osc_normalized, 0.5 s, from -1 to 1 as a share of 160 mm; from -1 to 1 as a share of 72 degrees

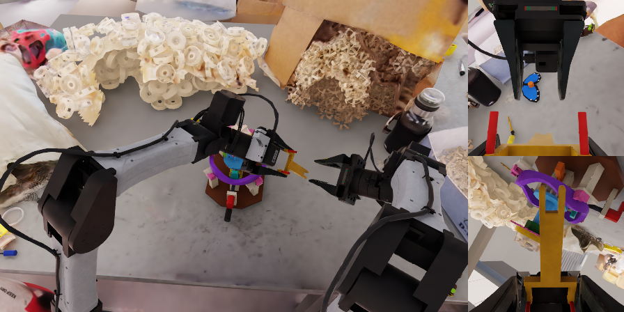R 356 -244 195, 44 80 -41, -85 21 -49, 45. L 361 -164 214, -7 -94 -33, -85 23 -48, 57. Camera -48 -95 761, 60 7 -80, 12 -99 0

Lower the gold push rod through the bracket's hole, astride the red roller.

[-0.003, 0.003, 0.001, 0.001, 0.001, 0.001, 0.09, -0.014, 0.043, 0.003, 0.025, 0.037, 0.030, 0.06]
